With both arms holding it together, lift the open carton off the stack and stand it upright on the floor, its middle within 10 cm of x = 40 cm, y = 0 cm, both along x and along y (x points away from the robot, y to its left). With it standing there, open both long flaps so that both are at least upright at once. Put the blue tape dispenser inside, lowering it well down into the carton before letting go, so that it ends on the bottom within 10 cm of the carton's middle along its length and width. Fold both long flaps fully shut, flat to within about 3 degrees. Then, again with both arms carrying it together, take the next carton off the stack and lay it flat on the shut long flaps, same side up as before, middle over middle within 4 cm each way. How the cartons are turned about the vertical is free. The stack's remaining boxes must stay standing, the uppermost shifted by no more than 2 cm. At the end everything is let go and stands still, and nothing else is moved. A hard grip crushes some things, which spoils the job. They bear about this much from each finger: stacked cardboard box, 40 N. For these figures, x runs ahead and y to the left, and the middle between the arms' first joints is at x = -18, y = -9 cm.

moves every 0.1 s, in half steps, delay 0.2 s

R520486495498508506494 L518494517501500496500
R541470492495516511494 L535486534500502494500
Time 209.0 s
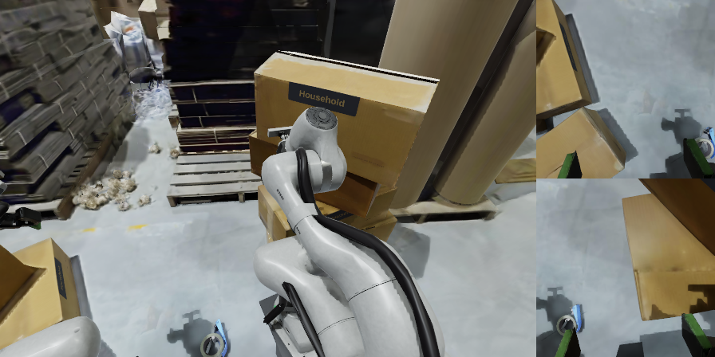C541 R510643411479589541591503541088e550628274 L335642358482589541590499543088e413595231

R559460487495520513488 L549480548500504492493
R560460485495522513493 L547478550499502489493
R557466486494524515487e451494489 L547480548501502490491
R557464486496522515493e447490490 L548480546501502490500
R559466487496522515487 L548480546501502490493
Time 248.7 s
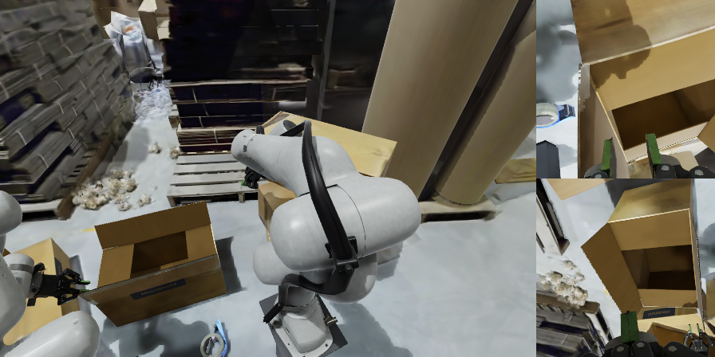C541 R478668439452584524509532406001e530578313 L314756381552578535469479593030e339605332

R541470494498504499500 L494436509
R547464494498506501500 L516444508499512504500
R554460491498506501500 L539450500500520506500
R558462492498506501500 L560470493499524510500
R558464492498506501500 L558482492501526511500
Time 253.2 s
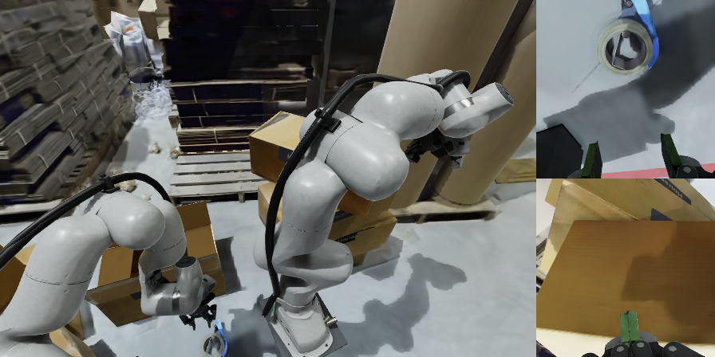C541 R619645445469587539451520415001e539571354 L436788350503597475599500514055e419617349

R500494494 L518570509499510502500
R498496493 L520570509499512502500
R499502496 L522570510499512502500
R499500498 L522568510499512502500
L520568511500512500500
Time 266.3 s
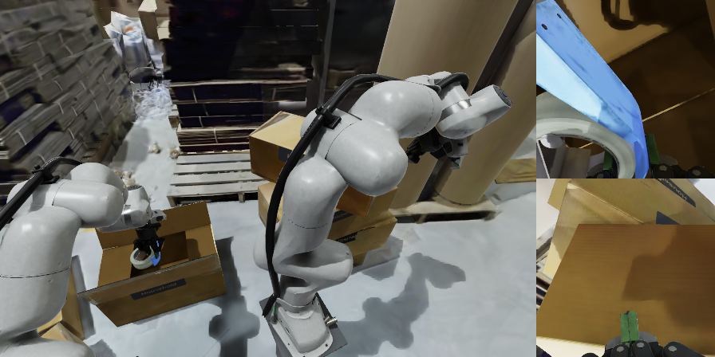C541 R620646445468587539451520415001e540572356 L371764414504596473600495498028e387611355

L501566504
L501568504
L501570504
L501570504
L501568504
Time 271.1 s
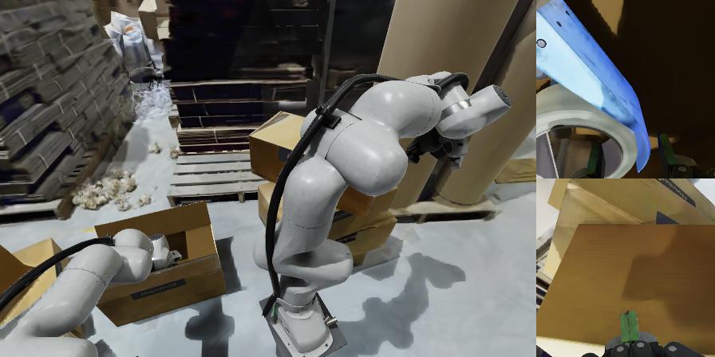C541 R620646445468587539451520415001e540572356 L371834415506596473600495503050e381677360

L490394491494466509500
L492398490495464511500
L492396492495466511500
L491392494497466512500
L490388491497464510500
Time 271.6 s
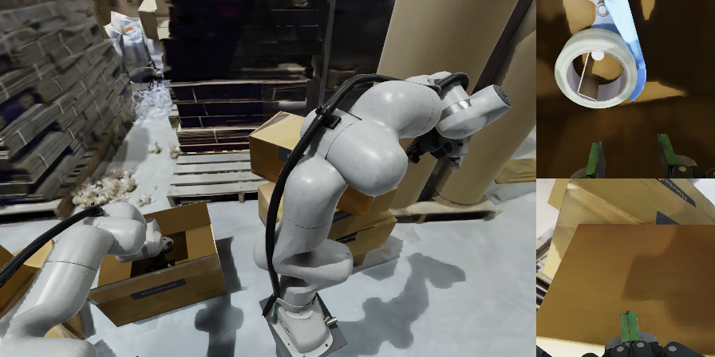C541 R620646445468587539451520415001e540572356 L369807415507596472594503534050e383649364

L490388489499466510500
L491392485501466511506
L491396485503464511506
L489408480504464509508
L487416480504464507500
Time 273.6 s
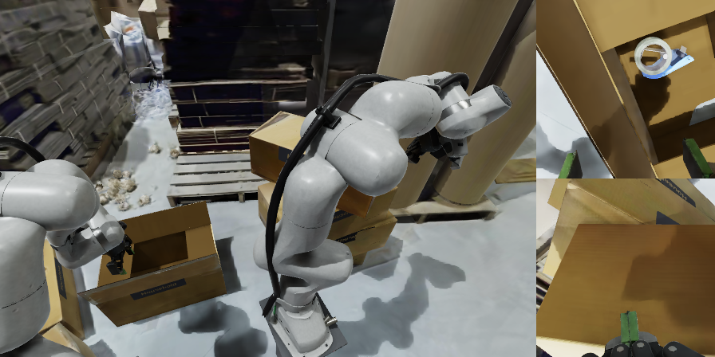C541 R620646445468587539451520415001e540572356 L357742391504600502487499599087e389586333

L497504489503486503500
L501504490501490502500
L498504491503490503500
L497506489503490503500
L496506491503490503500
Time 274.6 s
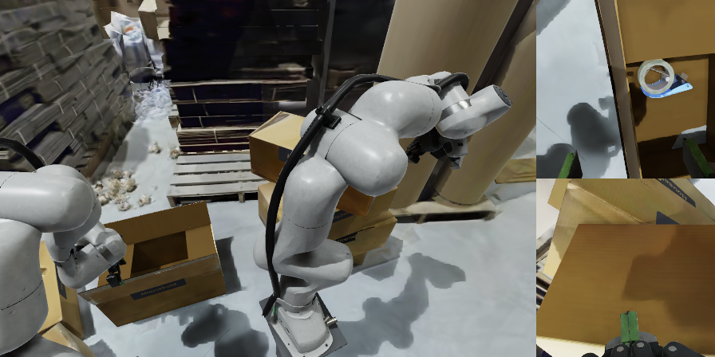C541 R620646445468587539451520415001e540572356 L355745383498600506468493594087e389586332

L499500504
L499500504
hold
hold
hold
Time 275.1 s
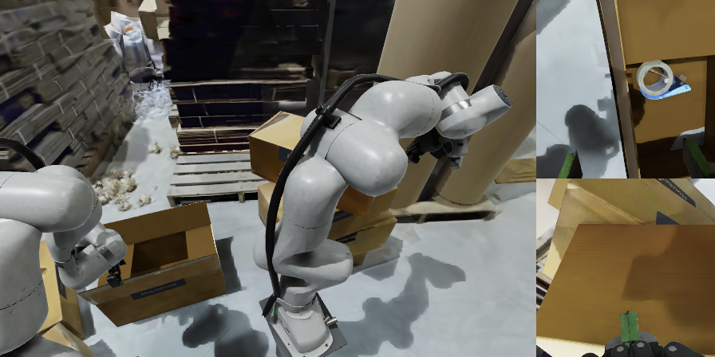C541 R620646445468587539451520415001e540572356 L355745384497600507468493594087e389587334

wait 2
L497524510
L495548517
L490566529
L489564532501500498500
L485540548
L479526557
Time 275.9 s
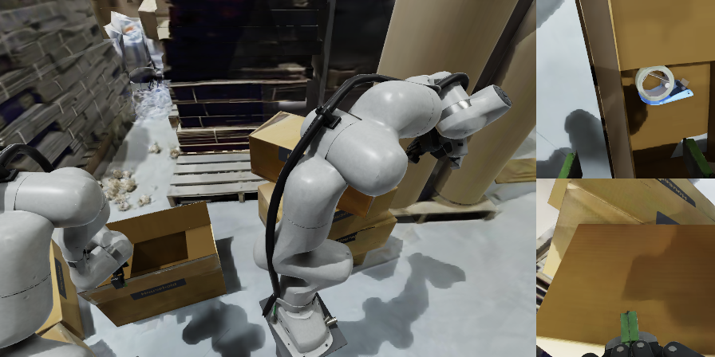C541 R620646445468587539451520415001e540572356 L353756388498600506467494594087e387594342

L479514565498500499500
L481512563
L479516563496500501500
L478520560
L479532557496500499500
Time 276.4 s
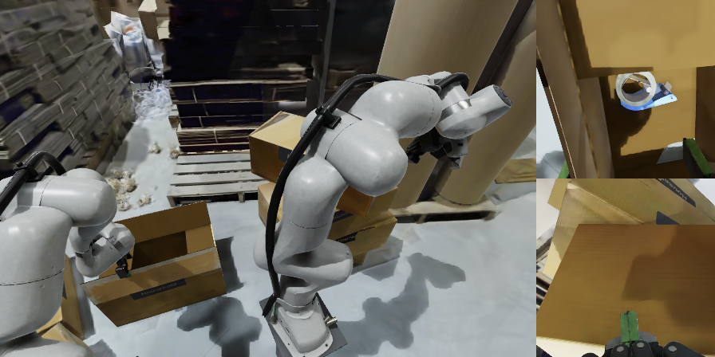C541 R620646445468587539451520415001e540572356 L348761404499600505467495594087e387604350

L479536555496500499500
L482546551494500498500
L483550547
L488556538496500499500
L488560532
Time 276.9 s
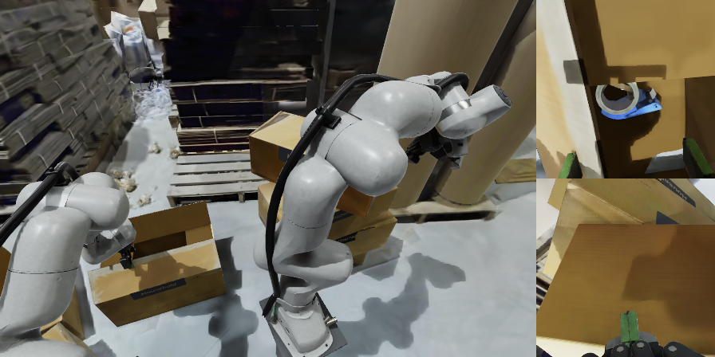C541 R620646445468587539451520415001e540572356 L343771417500600502467498595087e387617357

L492556521496498499500
L496552514
L501542504
L502536501
L501526498
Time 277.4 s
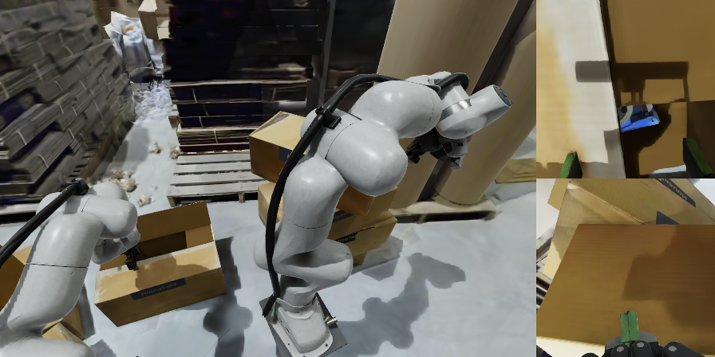C541 R620646445468587539451520415001e540572356 L342785421501600499467501594087e385630362

L500516500
L501494502
L501480502
L499442502
L498408499
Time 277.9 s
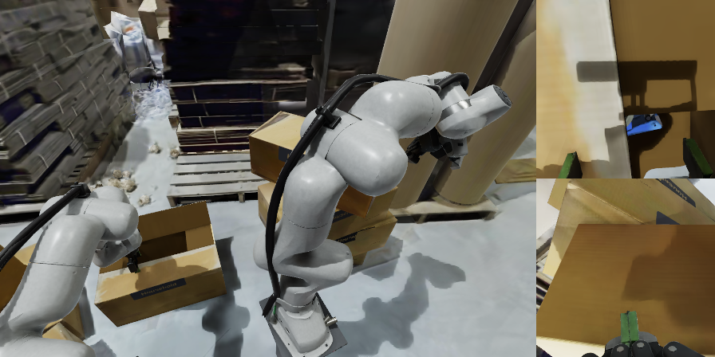C541 R620646445468587539451520415001e540572356 L342787421501600500467501594087e384630362

L494388515502502501500
L489394532506500502500
L481418549507500504500
L480434553509500504500
L481450557509500504500
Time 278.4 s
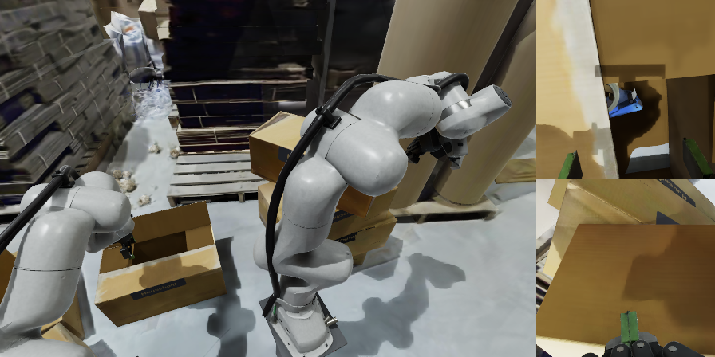C541 R620646445468587539451520415001e540572356 L339763428500600504467496594087e386617358

L482460553509500504500
L480466553507500504500
L479468555508500502500
L478474558506498502500
L477478556506498502500
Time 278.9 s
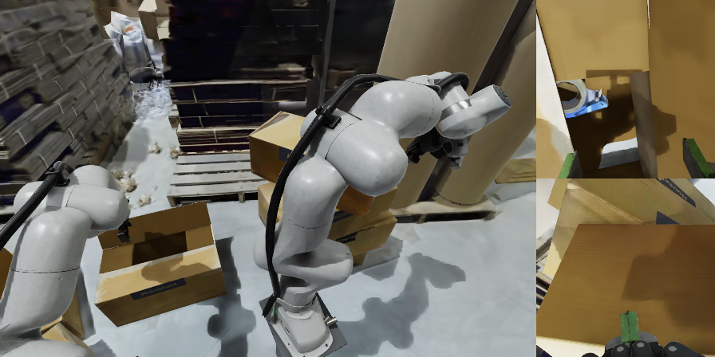C541 R620646445468587539451520415001e540572356 L335752443496599513468487594087e385616357

L487490536
L488498530
L488502532
L485500540
L489500528499500502500
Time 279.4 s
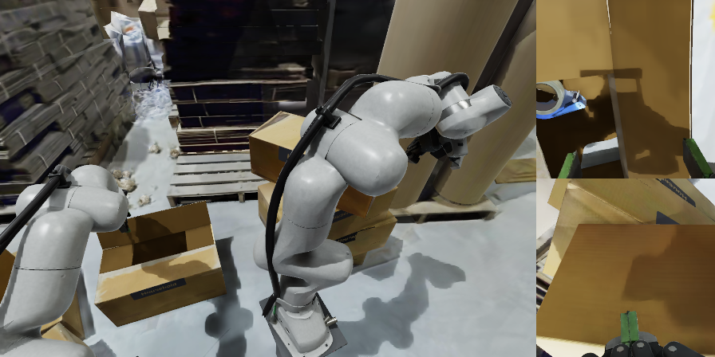C541 R620646445468587539451520415001e540572356 L331749453496599516467484593087e383620359

L491502518
L494502517
L494502517
L492502514
L493502513
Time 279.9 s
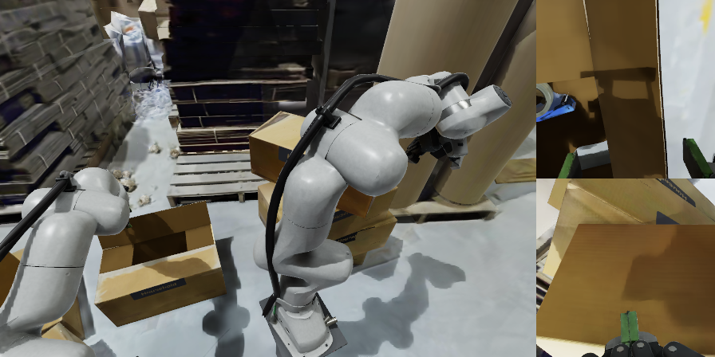C541 R620646445468587539451520415001e540572356 L329750459495599516468483593087e381625361

L493502513
L495502513
L496500507
hold
hold
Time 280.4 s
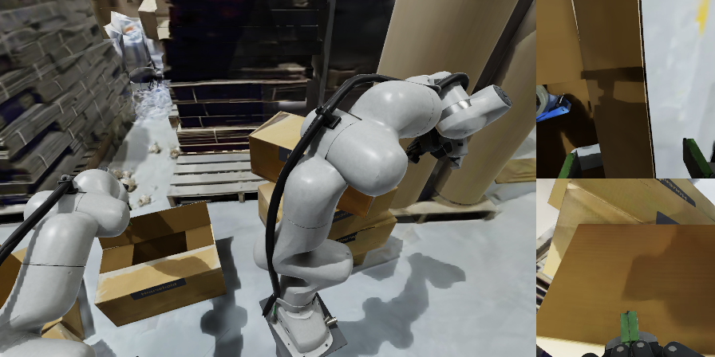C541 R620646445468587539451520415001e540572356 L328750462495599516468484593087e380628362

hold
hold
hold
hold
L501524498
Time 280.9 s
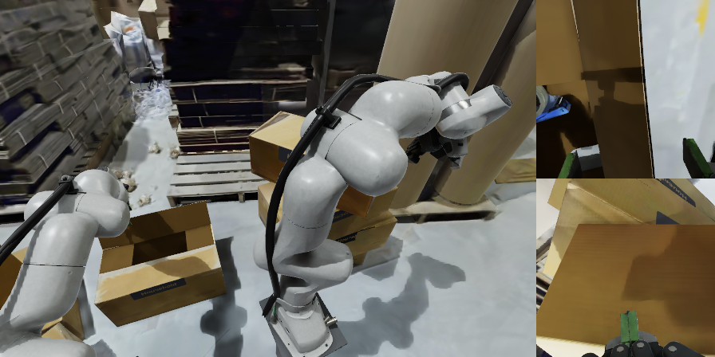C541 R620646445468587539451520415001e540572356 L328750462495599516467484593087e380629362

L501550496
L505566489
L509562482
L516532461
L519512443504502501500
L524496432502502501500
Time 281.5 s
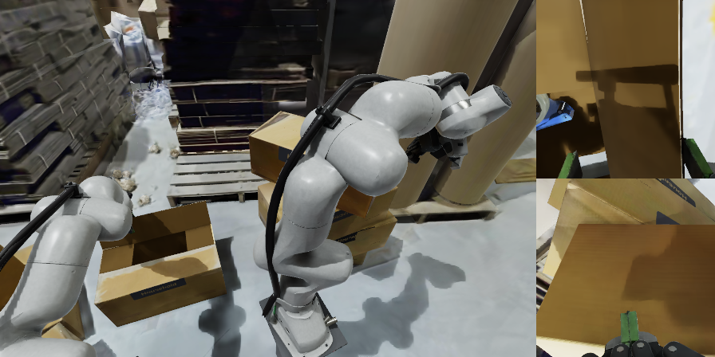C541 R620646445468587539451520415001e540572356 L329763457495599515467484593087e380631362

L527492429
L524498432496500499500
L522504433494500498500
L521512435492500498500
L523516438492500498500
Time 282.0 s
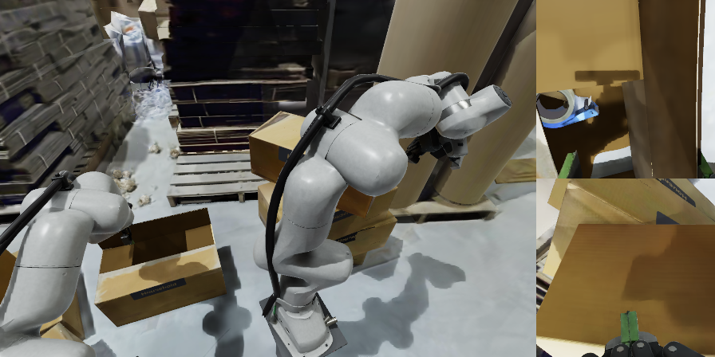C541 R620646445468587539451520415001e540572356 L335763440495599513468486594087e382622360

L522528440493500496500
L521534443493500496500
L517542451492500498500
L514548456492500498500
L511558466492500498500
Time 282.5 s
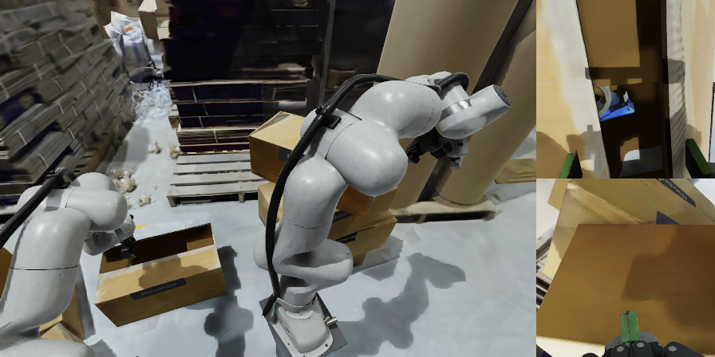C541 R620646445468587539451520415001e540572356 L341770425498600505467494594087e383620359

L507562473492500498500
L503554490
L502546501
L498536506
L497532503
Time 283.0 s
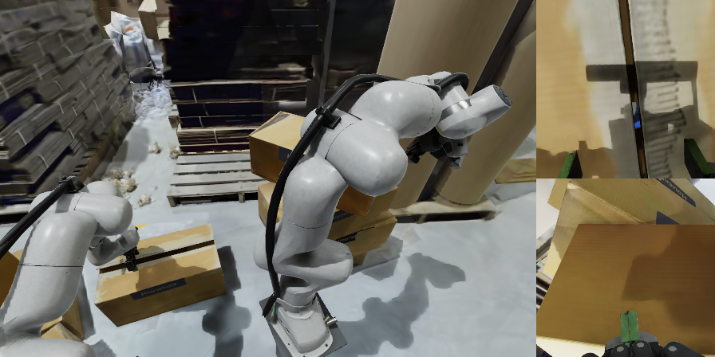C541 R620646445468587539451520415001e540572356 L343784419500600500468500595087e382628362

L497522505
L499512504
L499480504
L500458500
L501420498
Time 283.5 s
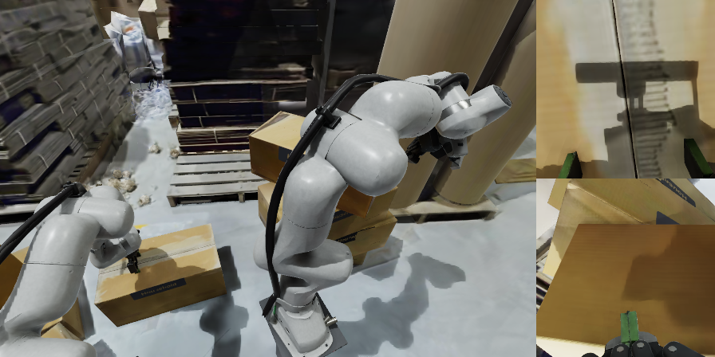C541 R620646445468587539451520415001e540572356 L342788420500600500468500595087e382629362

L502402492
L500414494
L500436492
L500474494
L501494496
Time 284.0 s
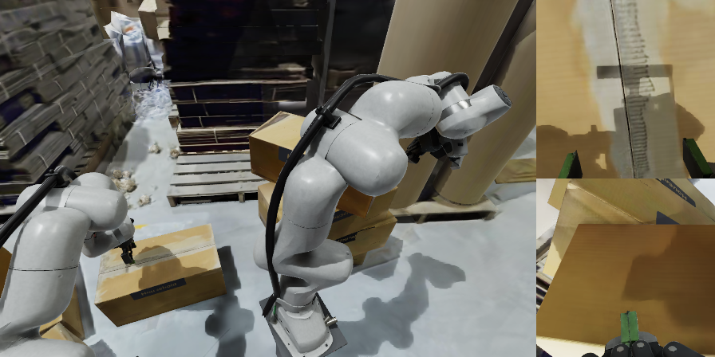C541 R620646445468587539451520415001e540572356 L342767420500600501468499595087e384617358

L501504498
hold
hold
hold
L515482512504504501500
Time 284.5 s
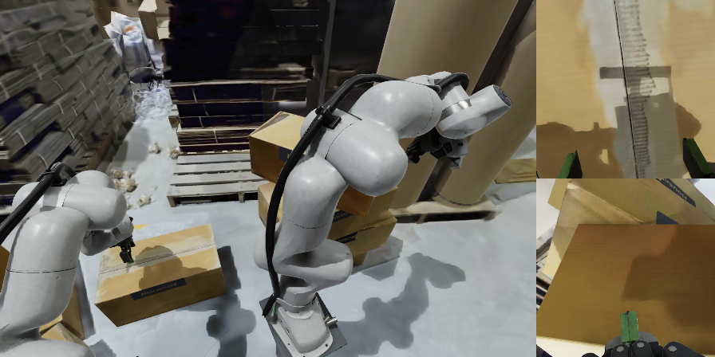C541 R620646445468587539451520415001e540572356 L342766420500600500467500595087e386613356

L534464528509508504500
L551444536513510505496
L552440530513510505500
L547450527512510503492
L547460527512510501500
L549470527512512501493
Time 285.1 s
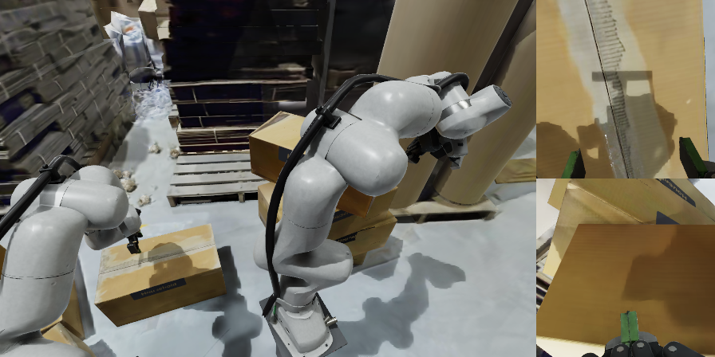C541 R620646445468587539451520415001e540572356 L353754429497599511476489596082e391607352

L551472528512512501500
L552470530512512501492
L552470530512512501500
L553470528512512501493
L551470528512512501500
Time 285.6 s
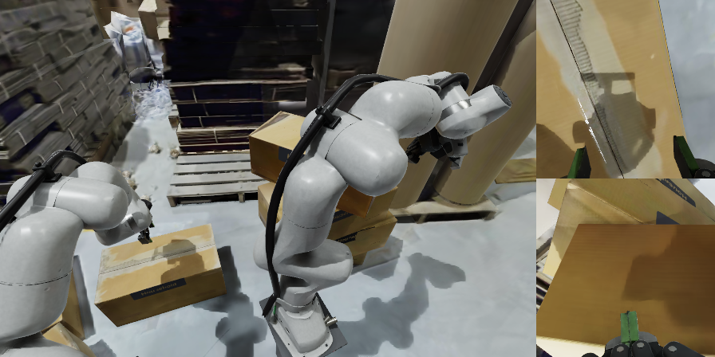C541 R620646445468587539451520415001e540572356 L367747437497598522487478597071e394603349

L550466530510512501493
L548466529510512501500
L550464530510512501493
L548466529512512501500
L546464529510512501491
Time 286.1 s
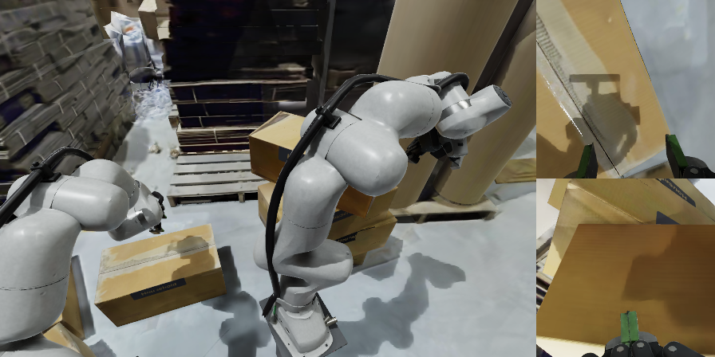C541 R620646445468587539451520415001e540572356 L380738446499595532498468595063e397600346

L548462531511512499500
L548460531511512499492
L546462531511512499500
L544464528510512501492
L546462531510514501495
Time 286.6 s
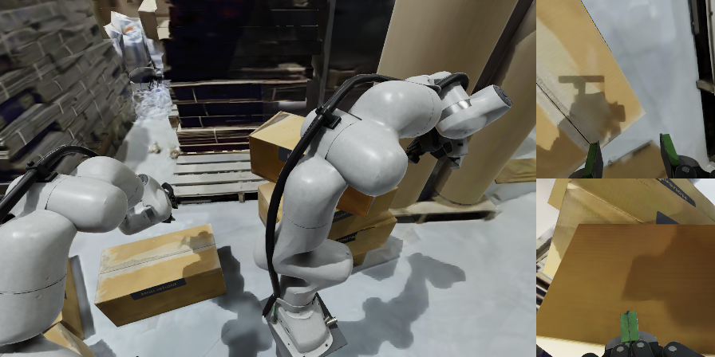C541 R620646445468587539451520415001e540572356 L393729454503591541508459591050e398598344

L546460529511514499492
L546462529509512498495
L544462530509512498493
L548462531509514498495
L550462532511514499492
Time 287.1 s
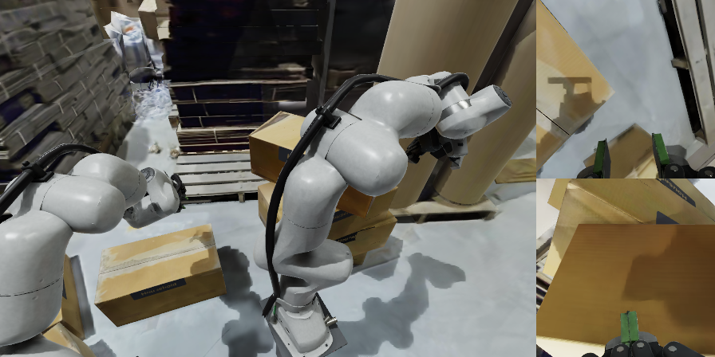C541 R620646445468587539451520415001e540572356 L405719462508587548518451585039e399596343

L546462531511512499495
L548466531511512499493
L550468532509514496500
L547468535509512496493
L546468537509512496500
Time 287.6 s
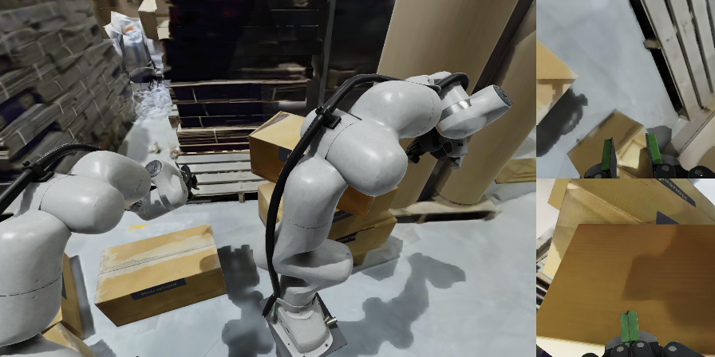C541 R620646445468587539451520415001e540572356 L418709470516582555527443578028e399597343

L551470534511514499493
L551472534511514499500
L547472535511512497494
L551468536510512494500
L551468536512514495493
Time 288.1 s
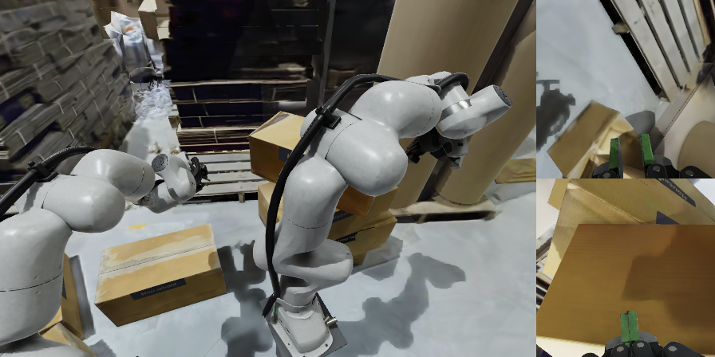C541 R620646445468587539451520415001e540572356 L431701479524577560534436569020e398600345

L551470536511514497500
L551470534512514495494
L551468534512514495500
L549466534512516495494
L549466534514516495500
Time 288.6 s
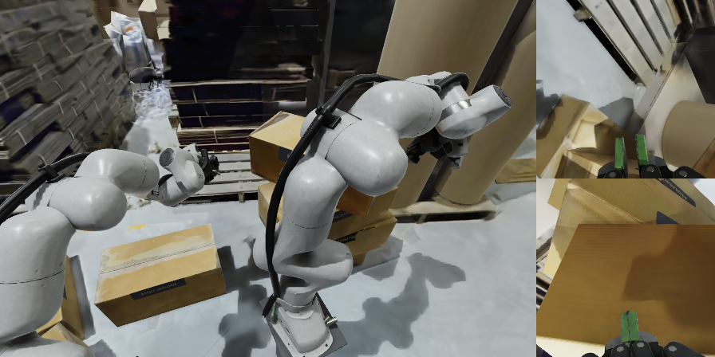C541 R620646445468587539451520415001e540572356 L444693488535569563539428557009e396604350

L553464533514518493494
L549464534515516491500
L549458535515518491495
L552454536517520490500
L553442541520524487500
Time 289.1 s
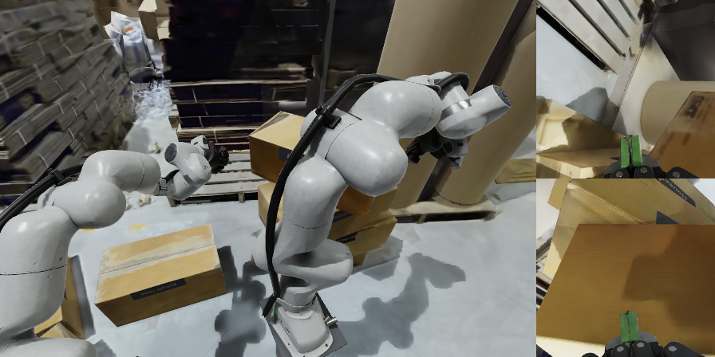C541 R620646445468587539451520415001e540572356 L457684496548559565542420542003e392612355

L552436545522526485500
L541442540520524487500
L536450530515520489500
L521474514508510494500
L507488504
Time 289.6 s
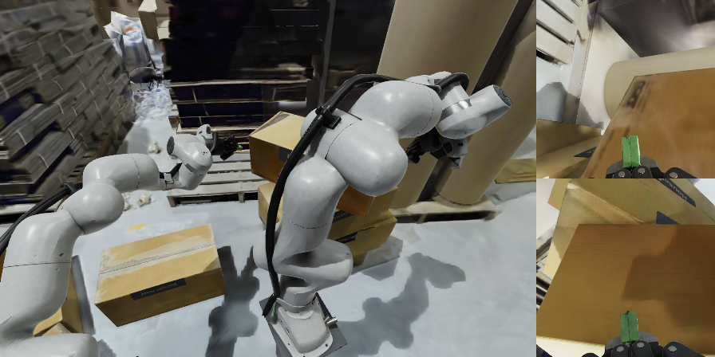C541 R620646445468587539451520415001e540572356 L469670505566543562540410519000e389623360

hold
hold
hold
hold
hold
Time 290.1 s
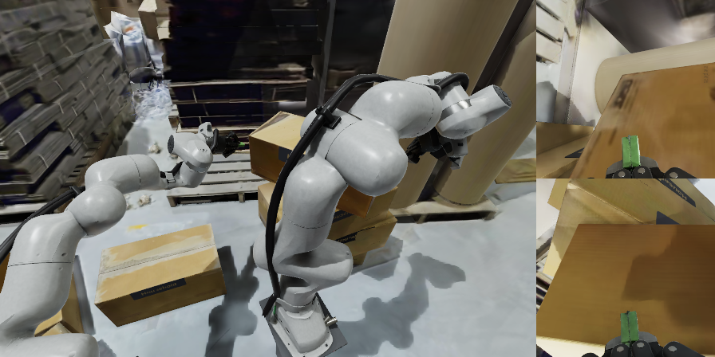C541 R620646445468587539451520415001e540572356 L470669506567541561539410518000e389626361

hold
hold
hold
R508514510502502501500 L517484505505506495500
R513528522 L535468509511514490500
R519544530502504501500 L545458516514518487500
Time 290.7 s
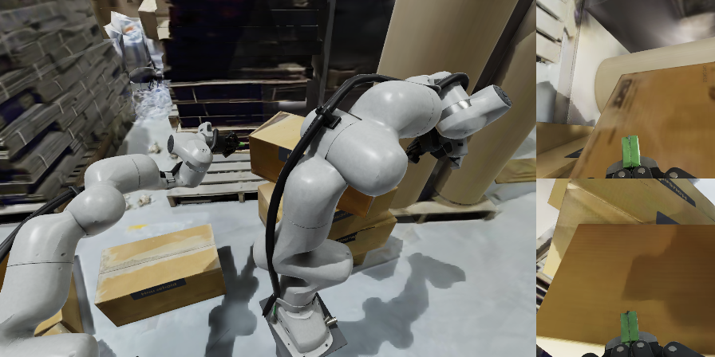C541 R620646446468586539450520416001e540572358 L471667505568540561539409516000e390627361

R520544532 L542462519514516487500
R517534531502504499500 L544464514511514488500
R511526528 L542472507509510490500
R503516519 L524486504505506495500
R495508513 L517496498
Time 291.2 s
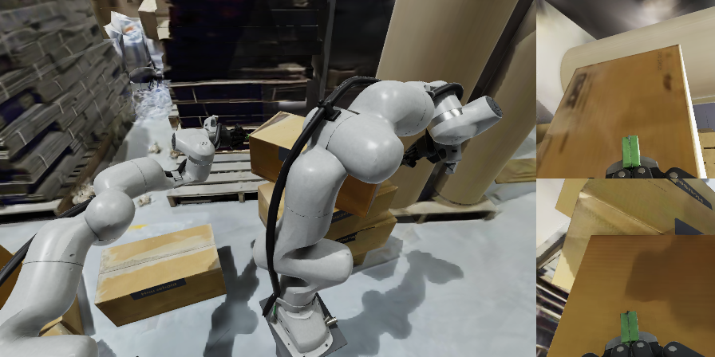C541 R623656453470586541448521417001e542574366 L482658508580526554530405502000e394635363

R487500511 L517500492
R482500512 L520500489
R483500510 L517502490
R493500504 L508502494
R493500504 L505502495
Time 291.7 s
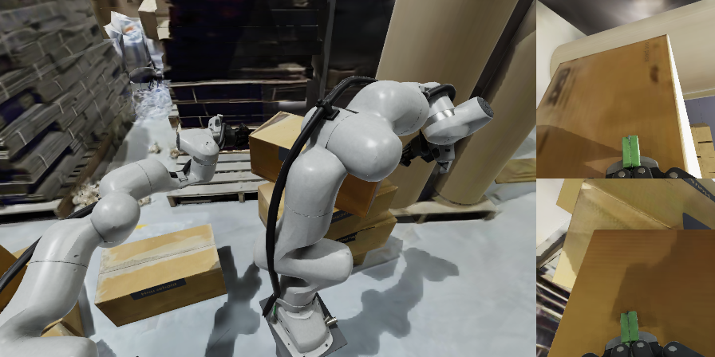C541 R621657456469586541448521417001e541574366 L487657506581525554529404501000e397636363

R490502506 L505500495
R490502508 L507502496
R490500508 L510502494
R485500509 L513502491
R485500509 L515502489
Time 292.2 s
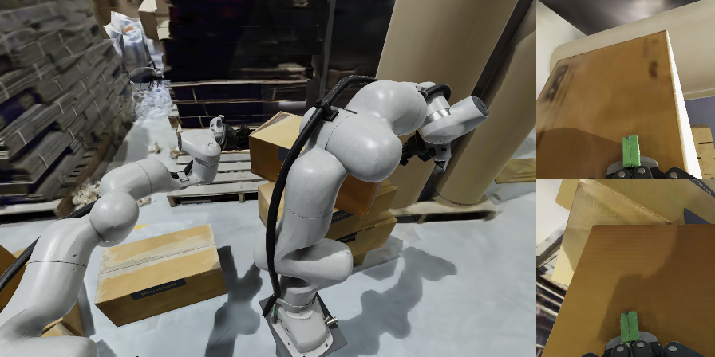C541 R619657457470586541448521417001e541573365 L488657505580525554529404501000e397635363

R485500509 L515502489
R486500507 L515502491
R486500507 L515502491
R486500507 L515502491
R486500507 L515502491
R486500507 L515502491
R486500507 L515502491
R486500507 L515502491
R486500507 L515502491
R486500507 L515502491
R486500507 L515502491
R486500507 L515502491
R486500507 L517502492
R483488508 L515490491
R483476508 L513476491
R481462509 L509462490
R477456510 L505458489499506498500
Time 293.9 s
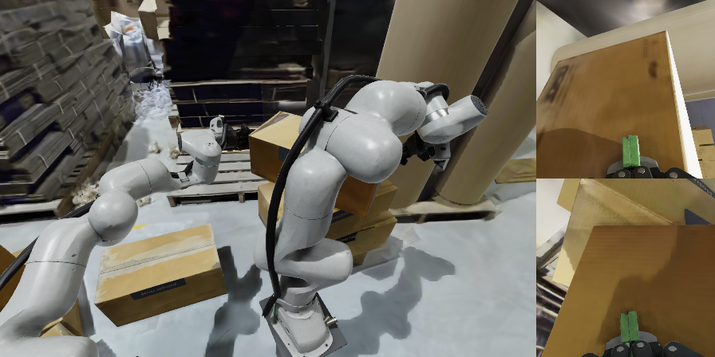C541 R619655458471586541448522418001e540573364 L488655505580525555530404501000e396634362

R470464513 L499470489497506497500
R467470516499496504500 L492476490497506497500
R474484512 L503484490
R483492508 L513490489
R488498505 L519500491
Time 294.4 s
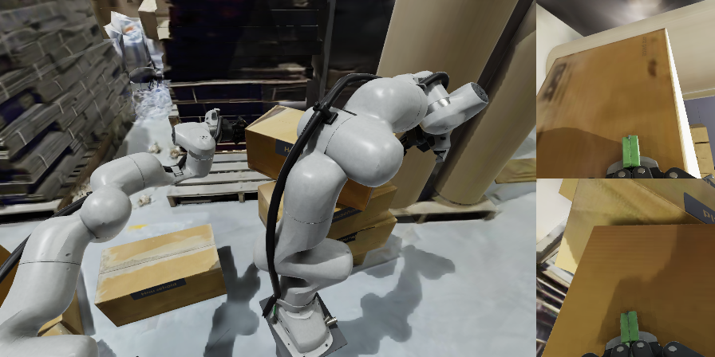C541 R615647459470586541449521417001e540572362 L484648505581525553528404501000e394630362

R488498507 L517500492
R486498507 L517498492
R486498507 L517496492
R486498507 L517496492
R488496507 L517498492
R488496507 L517498492
R488496507 L517496492
R486498507 L517496492
R486498507 L517496492
R486498507 L517496492
R476490512 L503490490
R464484518501496504500 L490484491
R443478527501494504500 L466480487
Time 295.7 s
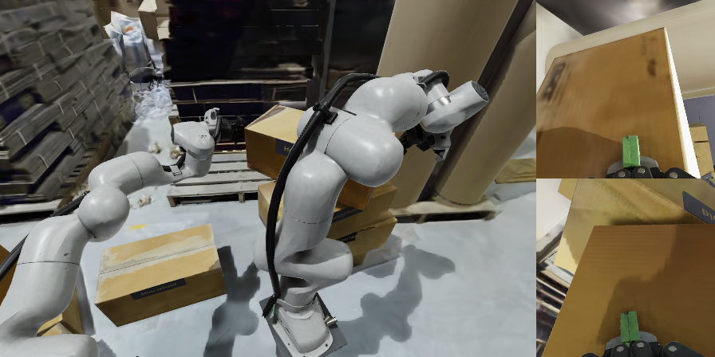C541 R615647459470586541449521417001e539572361 L483648505581525553528404501000e391629362

R434480530499492504500 L457482484
R427484533499492504500 L448486484499504498500
R427488533501492504500 L448486484
R428490529501492502500 L450488485499500498500
R426488528499494502500 L450488485
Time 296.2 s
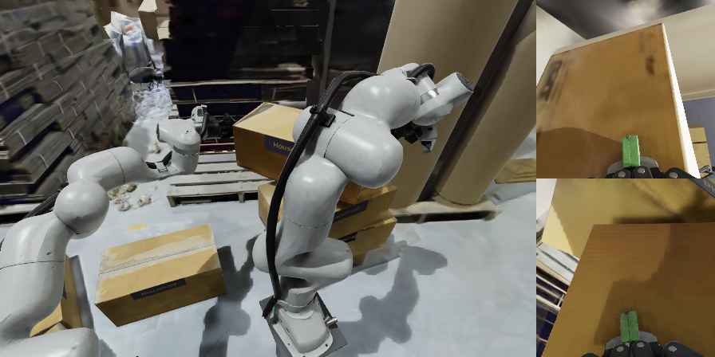C541 R602644466466586538454520414001e537571359 L468644504581524554528404501000e380623360

R426488528499494502500 L448490486498498499500
R424490530501494504500 L448490486498498499500
R424490528501494504500 L450490487
R425490526499494502500 L450490487499498498500
R423490525499492502500 L448492486499498498500
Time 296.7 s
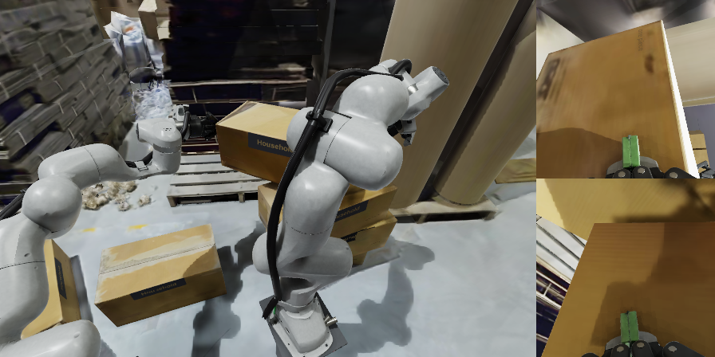C541 R586642473463585537458520411001e535571356 L450642503578525557528404504000e368617356

R423492525499492502500 L448492484500496500500
R423492525501494504500 L449490482500496500500
R423490525501494502500 L448490484499496498500
R422492523501494502500 L448494484499498498500
R422494521499494504500 L448494484501498498500
